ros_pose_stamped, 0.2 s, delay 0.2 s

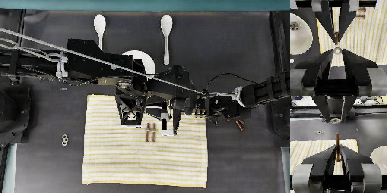R 3 28 103, 0 99 -12, 100 0 -1, 4. L 1 38 164, -1 -5 -100, -100 0 1, 14. Camera -162 6 797, 27 1 -96, 2 -100 -1
right_pose: {position: {x: 0.0034, y: 0.0276, z: 0.1028}, orientation: {x: -0.533, y: -0.527, z: -0.467, w: 0.469}}
right_gripper: {position: 0.0037}
left_pose: {position: {x: 0.0010, y: 0.0380, z: 0.1638}, orientation: {x: 0.708, y: -0.706, z: 0.015, w: 0.020}}
left_gripper: {position: 0.0141}

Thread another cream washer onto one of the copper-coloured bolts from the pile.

right_gripper: {position: 0.0000}
left_pose: {position: {x: 0.0037, y: 0.0333, z: 0.1510}, orientation: {x: 0.708, y: -0.705, z: 0.013, w: 0.019}}
left_gripper: {position: 0.0000}
